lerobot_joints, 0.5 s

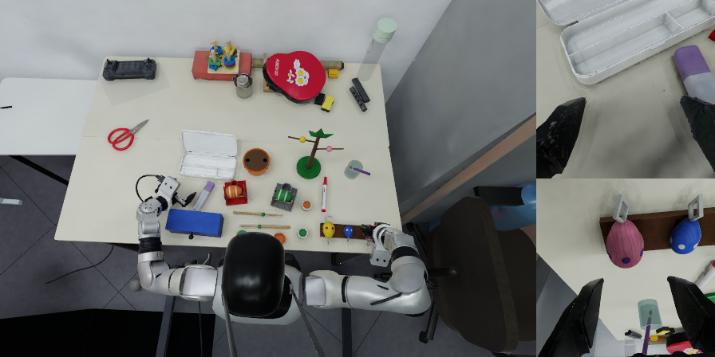R joints -18 -128 54 -18 -65 -23 -11, 192 -336 80, 35 1 -94, 6 100 3, 57. L joints -5 54 13 9 -21 24 -51, 312 299 36, 71 -40 -58, -53 -84 -7, 83. Camera -5 -18 1004, 35 2 -94, 6 -100 0
{"right_j1.pos": -18.2, "right_j2.pos": -127.6, "right_j3.pos": 54.4, "right_j4.pos": -17.9, "right_j5.pos": -64.8, "right_j6.pos": -23.2, "right_j7.pos": -11.3, "right_grip.pos": 69, "left_j1.pos": -5.4, "left_j2.pos": 53.7, "left_j3.pos": 13.4, "left_j4.pos": 8.6, "left_j5.pos": -20.6, "left_j6.pos": 24.1, "left_j7.pos": -51.0, "left_grip.pos": 100}

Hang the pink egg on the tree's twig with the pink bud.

{"right_j1.pos": -26.4, "right_j2.pos": -127.8, "right_j3.pos": 64.3, "right_j4.pos": -19.1, "right_j5.pos": -71.8, "right_j6.pos": -22.3, "right_j7.pos": -13.1, "right_grip.pos": 70, "left_j1.pos": -5.4, "left_j2.pos": 53.7, "left_j3.pos": 13.4, "left_j4.pos": 8.6, "left_j5.pos": -20.6, "left_j6.pos": 24.1, "left_j7.pos": -51.0, "left_grip.pos": 100}
